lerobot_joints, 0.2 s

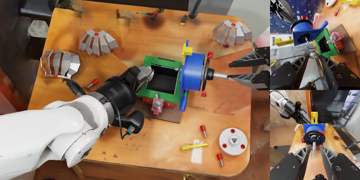R joints -25 -28 -7 -73 56 -16 50, 438 -207 193, 19 82 -54, 97 -23 0, 27. L joints 39 -45 6 -102 33 22 -5, 448 -10 168, 64 -58 -51, -31 41 -86, 32. Camera 95 19 924, 39 -1 -92, -2 -100 0
{"right_j1.pos": -25.5, "right_j2.pos": -27.6, "right_j3.pos": -7.1, "right_j4.pos": -73.2, "right_j5.pos": 55.7, "right_j6.pos": -15.6, "right_j7.pos": 50.5, "right_grip.pos": 33, "left_j1.pos": 38.7, "left_j2.pos": -45.3, "left_j3.pos": 6.1, "left_j4.pos": -101.8, "left_j5.pos": 32.8, "left_j6.pos": 22.2, "left_j7.pos": -5.2, "left_grip.pos": 39}

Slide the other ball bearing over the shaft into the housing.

{"right_j1.pos": -25.5, "right_j2.pos": -27.6, "right_j3.pos": -7.1, "right_j4.pos": -73.2, "right_j5.pos": 55.7, "right_j6.pos": -15.6, "right_j7.pos": 50.5, "right_grip.pos": 34, "left_j1.pos": 39.9, "left_j2.pos": -46.3, "left_j3.pos": 4.6, "left_j4.pos": -100.1, "left_j5.pos": 30.1, "left_j6.pos": 21.0, "left_j7.pos": -3.6, "left_grip.pos": 27}
